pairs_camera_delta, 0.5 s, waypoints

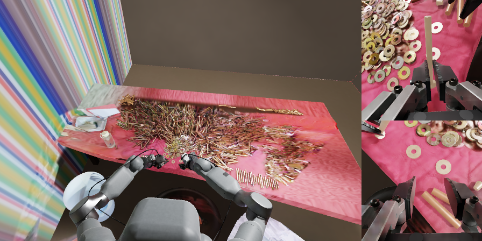R 6 305 1372, -37 16 91, 80 -45 41, 38. L -95 289 1380, 58 12 81, 32 88 -35, 7. Camera 1287, 3 -65 -76

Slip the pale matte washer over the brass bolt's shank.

R: position x=-32 y=-5 z=+17 rotation rx=-1.0 ry=+0.2 rz=-0.7 grip=-1 | L: position x=-7 y=-4 z=-1 rotation rx=+1.9 ry=+7.1 rz=-20.4 grip=-7
